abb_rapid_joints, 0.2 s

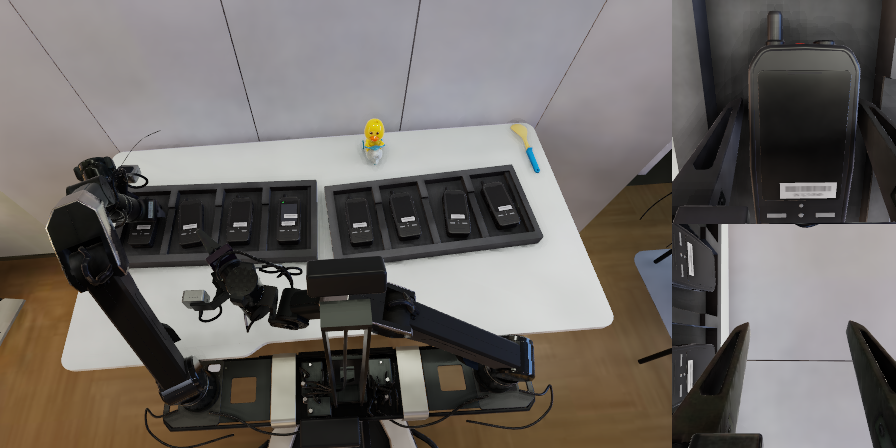R joints 77 147 -106 -40 -38 -89, 249 273 146, 78 62 0, 0 0 100, 59. L joints 23 118 -81 30 -11 23, 398 469 30, 41 -1 -91, -3 -100 0, 70. Camera -161 11 890, 50 -1 -86, -5 -100 -2
T_ROB_R: MoveAbsJ [76.7,146.7,-106.3,-40.0,-37.5,-89.3], vmax, fine, tool0;
T_ROB_R: g_MoveTo 59.1;
T_ROB_L: MoveAbsJ [23.1,118.3,-80.9,30.1,-10.6,22.6], vmax, fine, tool0;
T_ROB_L: g_MoveTo 70.0;

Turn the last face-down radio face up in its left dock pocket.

T_ROB_R: g_MoveTo 59.9;
T_ROB_L: MoveAbsJ [23.1,117.6,-83.8,33.3,-10.1,22.2], vmax, fine, tool0;
T_ROB_L: g_MoveTo 71.2;
